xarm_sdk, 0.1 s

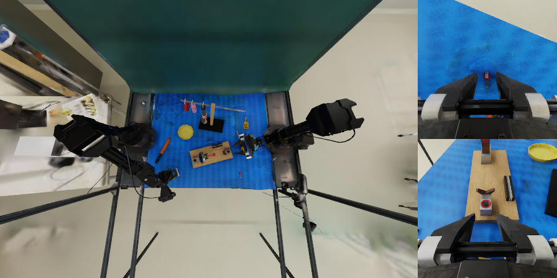R -75 -157 56, -23 84 -48, 96 26 -1, 37. L -235 258 20, 5 1 -100, -35 94 0, 27. Camera -158 7 802, 20 0 -98, 1 -100 0
right.set_servo_cartesian([-75.2, -157.4, 55.7, -179.2, -61.0, 104.5])
right.set_gripper_position(498)
left.set_servo_cartesian([-234.8, 257.6, 20.5, -179.8, 2.9, -159.6])
left.set_gripper_position(364)

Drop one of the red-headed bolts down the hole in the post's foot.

right.set_servo_cartesian([-75.1, -157.1, 56.0, -179.0, -61.0, 104.3])
right.set_gripper_position(511)
left.set_servo_cartesian([-228.3, 260.4, 15.6, -180.2, 4.3, -158.7])
left.set_gripper_position(358)
